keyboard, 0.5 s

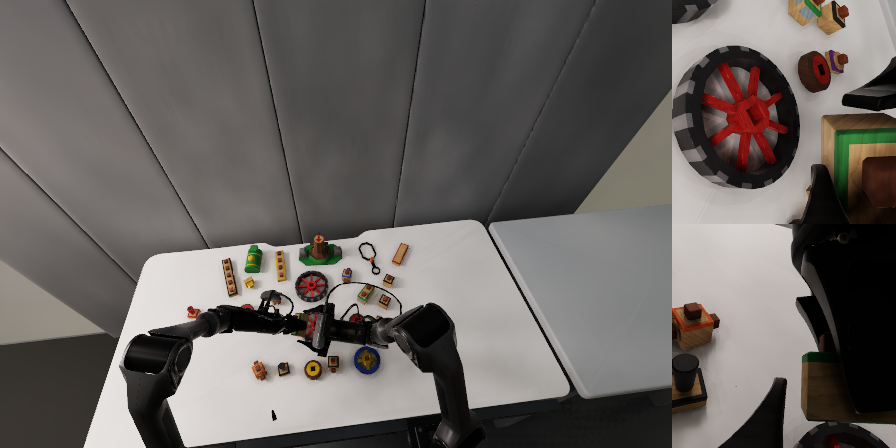R -114 898 381, -90 34 26, 17 -27 95, 77. L -130 898 387, 81 57 17, 59 -74 -34, 31. Camera 1007, -2 76 65, 100 3 0

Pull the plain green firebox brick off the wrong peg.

R> d20 r8 s5 L> x31
